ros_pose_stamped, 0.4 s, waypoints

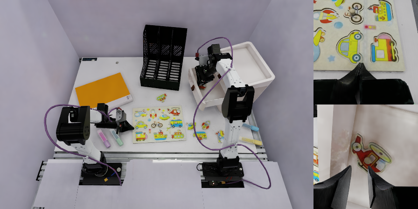R 464 -230 118, 30 32 -90, 39 -90 -18, 27. L 225 163 24, 6 -96 -29, -99 -9 11, 0. Camera -169 9 957, 51 2 -86, 0 -100 -2
right_pose: {position: {x: 0.4642, y: -0.2302, z: 0.1181}, orientation: {x: -0.958, y: -0.181, z: -0.181, w: 0.130}}
right_gripper: {position: 0.0272}
left_pose: {position: {x: 0.2253, y: 0.1631, z: 0.0240}, orientation: {x: 0.614, y: -0.517, z: 0.411, w: 0.433}}
left_gripper: {position: 0.0000}

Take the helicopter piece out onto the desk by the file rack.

right_pose: {position: {x: 0.4761, y: -0.2392, z: 0.1259}, orientation: {x: -0.954, y: -0.165, z: -0.226, w: 0.109}}
right_gripper: {position: 0.0267}
left_pose: {position: {x: 0.2206, y: 0.1671, z: 0.0139}, orientation: {x: 0.631, y: -0.521, z: 0.390, w: 0.423}}
